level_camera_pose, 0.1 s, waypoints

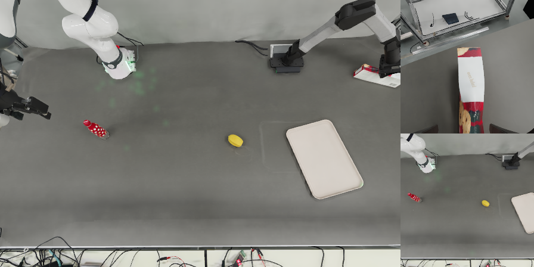R 982 987 708, 62 77 -15, -33 8 -94, 74. Camera 1064, -4 94 33, 100 4 0
R745747427562577485467508406074

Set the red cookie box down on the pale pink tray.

R746753426561578484467507406068
